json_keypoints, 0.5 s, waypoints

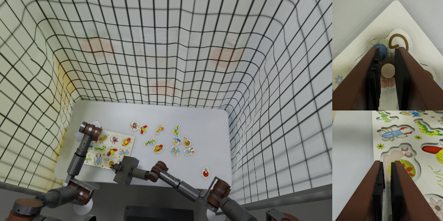R 312 266 30, 23 83 -51, 96 -27 -1, 6. L 504 433 28, 23 19 -95, 65 -76 1, 12. Camera 49 -38 1311, 45 2 -89, 6 -100 1
{"right": {"points": [284.9, 166.4, 90.5, 299.7, 269.6, 29.8, 324.6, 262.6, 29.4]}, "left": {"points": [475.7, 410.8, 142.1, 513.9, 421.0, 27.7, 493.3, 445.3, 27.4]}}

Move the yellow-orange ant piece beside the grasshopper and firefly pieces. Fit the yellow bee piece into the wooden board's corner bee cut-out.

{"right": {"points": [285.6, 167.0, 91.8, 300.7, 269.2, 29.7, 323.6, 262.9, 29.5]}, "left": {"points": [476.3, 410.5, 137.5, 509.9, 425.7, 22.8, 496.9, 440.9, 22.8]}}
